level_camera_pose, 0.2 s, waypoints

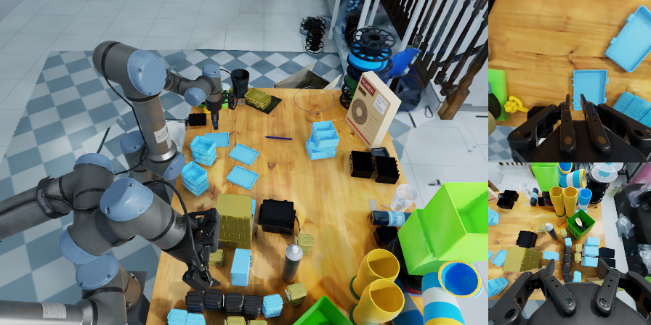R -59 730 305, 48 88 -2, -2 -1 -100, 88. L -136 1096 1157, 0 100 0, 9 0 -100, 24. Camera 1159, 0 77 64, 100 0 0
R485683326548588498498499400088 L466774539500600500509500400024

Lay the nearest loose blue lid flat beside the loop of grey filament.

L466778539500600500509500400024
